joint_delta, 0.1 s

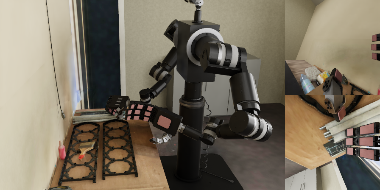R joints 130 -105 -146 -36 -64 74 72, 518 -298 42, 64 11 -76, 25 -97 7, 52, tips -26 91 162, -28 143 170, -33 165 146, -30 186 121. L joints 81 39 157 108 110 -52 128, 361 475 280, 80 -1 -60, -60 -3 -80, 122, tips -34 -91 164, 70 -223 214, 64 -250 189, 61 -267 155. Camera 519 1714 939, -10 -93 -34, -99 10 0

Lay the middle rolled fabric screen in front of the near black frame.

R501507499504502493506499t499500500i500500500m500500500r500500500 Lm500500500r499500500
